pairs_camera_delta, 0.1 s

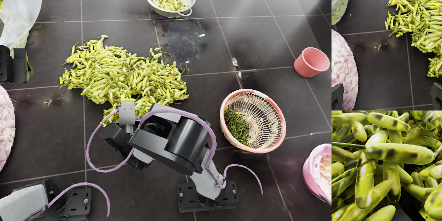R -143 6 756, -16 -65 74, 99 -9 13, 0. L -354 -88 445, -15 -4 99, 99 -3 15, 90. Camera 719, 13 -40 -91

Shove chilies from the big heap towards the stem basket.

R: position x=+24 y=+20 z=-6 rotation rx=-2.2 ry=+0.7 rz=-2.7
